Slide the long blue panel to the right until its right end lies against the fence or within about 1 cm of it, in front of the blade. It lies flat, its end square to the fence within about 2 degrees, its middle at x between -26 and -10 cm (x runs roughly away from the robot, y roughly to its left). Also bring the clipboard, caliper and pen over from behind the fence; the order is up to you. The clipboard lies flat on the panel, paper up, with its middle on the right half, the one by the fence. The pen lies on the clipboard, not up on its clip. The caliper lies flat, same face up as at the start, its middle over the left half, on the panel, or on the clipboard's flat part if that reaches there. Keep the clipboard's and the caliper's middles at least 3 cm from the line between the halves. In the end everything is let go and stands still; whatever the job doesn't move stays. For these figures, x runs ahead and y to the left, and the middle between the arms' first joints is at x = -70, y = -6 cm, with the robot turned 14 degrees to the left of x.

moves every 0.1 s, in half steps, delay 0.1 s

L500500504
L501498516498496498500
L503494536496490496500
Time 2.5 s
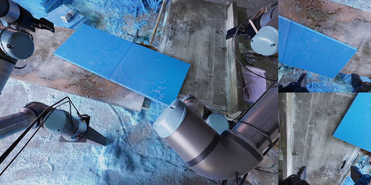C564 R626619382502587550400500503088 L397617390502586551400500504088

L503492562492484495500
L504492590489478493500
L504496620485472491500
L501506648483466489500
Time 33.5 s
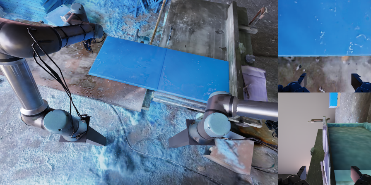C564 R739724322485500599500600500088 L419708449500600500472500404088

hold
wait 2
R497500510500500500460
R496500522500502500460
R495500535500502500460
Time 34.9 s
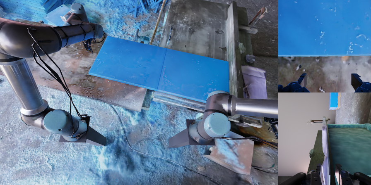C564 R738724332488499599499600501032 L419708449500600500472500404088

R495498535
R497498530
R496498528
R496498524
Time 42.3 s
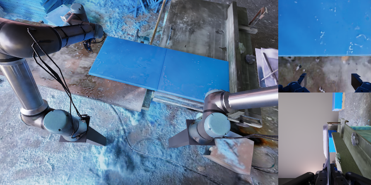C564 R742673342489500599500600500008 L419708449500600500472500404088

R500504500
hold
hold
R497498508500498500493
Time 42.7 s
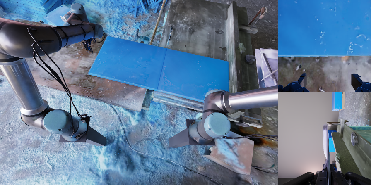C564 R742674342489500599500600500008 L419708449500600500472500404088

R487496531500488500493
R472494567500472500493
R449492611500454498493
R425492653500434498493
R394490690498416498493
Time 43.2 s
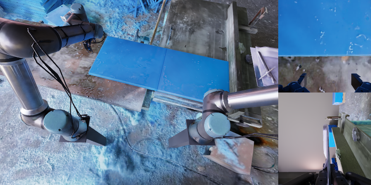C564 R739673349479500598500600500008 L419708449500600500472500404087

R360490719498400498493
R382492675498418500493
R355494685498410500493
R328494691500400500493
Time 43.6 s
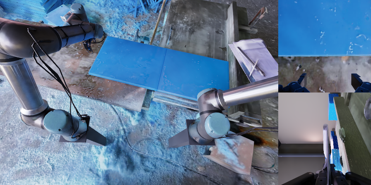C564 R725673373446500584500600500008 L419708449500600500472500404087

R356496651500418500493
R321496662500404498493
R291498664500392498493
R326498629500412498493
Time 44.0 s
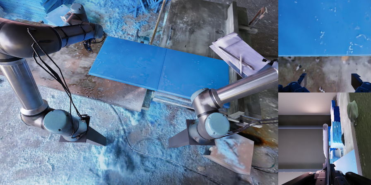C564 R706672393418501558500600499008 L419708449500600500472500404087

R294498632500400498493
R270500626498392498493
R314500596498414498493
R289502592498404498493
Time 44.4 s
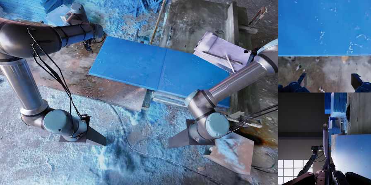C564 R682673410402501519501600500008 L419708449500600500472500404087

R276504583500400498493
R258504575500392498493
R306504555500414498493
R309504542500416498493
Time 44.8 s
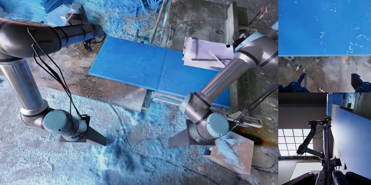C564 R656673421402502478502600500008 L419708449500600500472500404087

R322504531500422498493
R331504522500426498493
R351504517500434498493
R386502510500450498493
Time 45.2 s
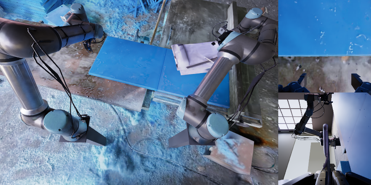C564 R631674426417503444503600501008 L419708449500600500472500404087

R424500504500468500493
R456498502500482500493
R478498500500490500493
R490496501
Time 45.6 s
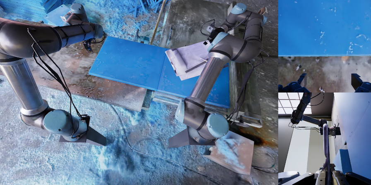C564 R623675426425503434503600501008 L419708449500600500472500404087

R496496500
R498496500
hold
hold
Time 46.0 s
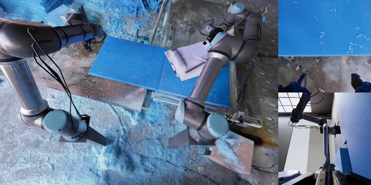C564 R622675426426503433503600501008 L419708449500600500472500404087

R500516500
R502562502501500492493
R502618502505500486493
R502666502506500477493
R500686500508500475493
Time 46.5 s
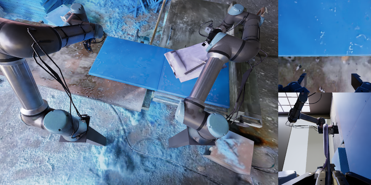C564 R622680427426506433506600502008 L419708449500600500472500404087

R500666498506502477493
R498620496505502484493
R500574496503502490493
R500540498
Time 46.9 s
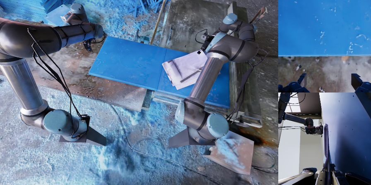C564 R622700426427514433515599505008 L419708449500600500472500404087

R500520498
R500508500
hold
hold
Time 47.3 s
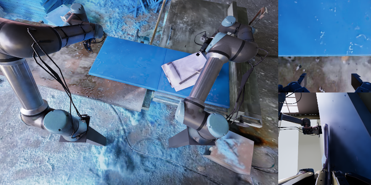C564 R622703426427516433516599505008 L419708449500600500472500404087

hold
hold
hold
R502498500502500500540
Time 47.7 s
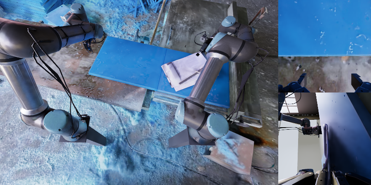C564 R622704426427516434517598505008 L419708449500600500472500404087

R500498500502500498540
R500500500504498498540
R500500500506498496540
R500502500505498494540
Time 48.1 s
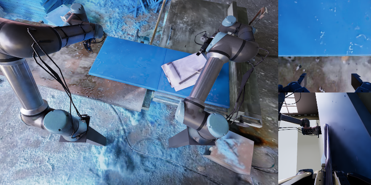C564 R622703426427517434517598506022 L419708449500600500472500404087

R500502500507500491540
R498502500507500491540
R498502500507500489540
R506504505507500491537
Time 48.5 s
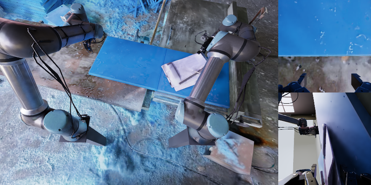C564 R622703426428521434520597509056 L419708449500600500472500404087

R513504513509500491527
R522506520509500491512
R528506526509500491500
R533506529507500491500
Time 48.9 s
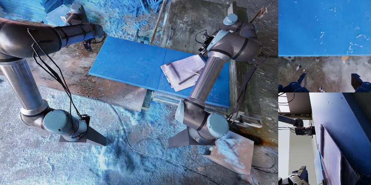C564 R623704427429526435524596513088 L419708449500600500472500404087

R533508529507500489500
R532512527507500489500
R528512526509500489500
R526512524509500489500
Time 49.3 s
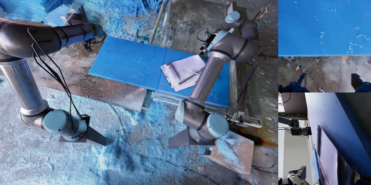C564 R627704431430533436529594517088 L419708449500600500472500404087

R524510522509500489500
R522510520509500489500
R520508518507500491500
R517500515511500487500
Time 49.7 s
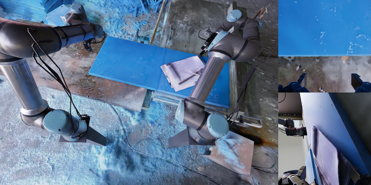C564 R630704434431538438533592520088 L419708449500600500472500404087

R515492513515500485500
R511478509516500481500
R506470503518500478500
R502466500518500478500
